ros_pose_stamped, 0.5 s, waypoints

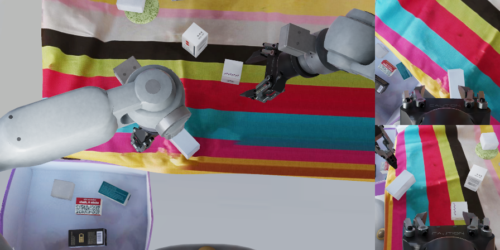R 486 -72 107, 10 51 -85, 98 -19 0, 71. L 368 103 95, 2 2 -100, 60 -80 0, 68. Camera 100 48 1222, 25 0 -97, 0 -100 0
right_pose: {position: {x: 0.4862, y: -0.0724, z: 0.1073}, orientation: {x: -0.742, y: -0.613, z: -0.208, w: 0.174}}
right_gripper: {position: 0.0713}
left_pose: {position: {x: 0.3683, y: 0.1028, z: 0.0951}, orientation: {x: -0.949, y: -0.315, z: -0.013, w: 0.004}}
left_gripper: {position: 0.0678}

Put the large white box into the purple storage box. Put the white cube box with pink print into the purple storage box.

right_pose: {position: {x: 0.5227, y: -0.0854, z: 0.0864}, orientation: {x: -0.745, y: -0.612, z: -0.207, w: 0.170}}
right_gripper: {position: 0.0724}
left_pose: {position: {x: 0.3802, y: 0.0686, z: 0.0939}, orientation: {x: -0.933, y: -0.361, z: -0.004, w: 0.002}}
left_gripper: {position: 0.0668}
